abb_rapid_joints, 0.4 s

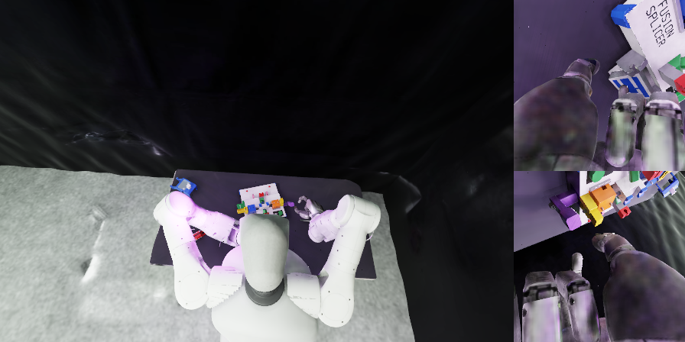R joints 128 -16 -88 114 27 -60 40, 461 -169 150, 37 60 -71, -86 51 -2, 25, tips -39 -78 198, -35 -109 197, -18 -75 99, 1 -78 91, 19 -87 80. L joints 109 -32 -51 122 -129 11 -28, 323 37 76, 39 11 -91, 44 -89 8, 43, tips -47 71 199, -46 124 200, -17 75 101, 3 76 93, 21 82 84. Camera -86 36 1324, 53 2 -85, 8 -100 2
T_ROB_R: MoveAbsJ [128.0,-15.8,-87.6,114.2,27.2,-59.5,39.5], vmax, fine, tool0;
T_ROB_R: g_MoveTo 25.4;
T_ROB_R: Set_thumb [-38.9,-77.6,198.4];
T_ROB_R: Set_index [-35.0,-108.7,196.5];
T_ROB_R: Set_middle [-17.6,-74.7,98.9];
T_ROB_R: Set_ring [1.1,-78.3,90.5];
T_ROB_R: Set_little [19.3,-86.8,80.1];
T_ROB_L: MoveAbsJ [109.4,-31.6,-51.0,122.4,-128.8,11.4,-28.3], vmax, fine, tool0;
T_ROB_L: g_MoveTo 43.1;
T_ROB_L: Set_thumb [-46.9,70.7,198.9];
T_ROB_L: Set_index [-46.1,124.4,200.0];
T_ROB_L: Set_middle [-16.6,74.8,100.8];
T_ROB_L: Set_ring [2.8,75.5,92.7];
T_ROB_L: Set_little [20.6,82.5,84.1];

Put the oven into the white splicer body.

T_ROB_R: g_MoveTo 27.0;
T_ROB_R: Set_thumb [-38.6,-78.4,198.1];
T_ROB_R: Set_index [-34.8,-108.3,196.3];
T_ROB_L: MoveAbsJ [107.6,-39.0,-51.5,124.8,-130.7,10.1,-30.5], vmax, fine, tool0;
T_ROB_L: g_MoveTo 44.9;
